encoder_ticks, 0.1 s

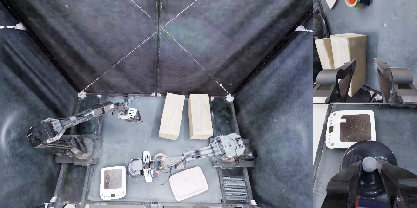R joints 13 19 2 -14 22 17, -120 111 156, -9 72 -69, 99 13 1, 24. L joints 37 -11 29 -35 48 -26, 150 110 202, -9 -61 -79, 12 78 -61, 35. Camera -176 11 1143, 43 -1 -90, 2 -100 2
2197,2267,2075,1890,2297,2242,24,2473,1924,2381,1649,2593,1749,35

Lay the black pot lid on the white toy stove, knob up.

2205,2325,1981,1909,2316,2211,0,2484,1940,2362,1632,2592,1827,36
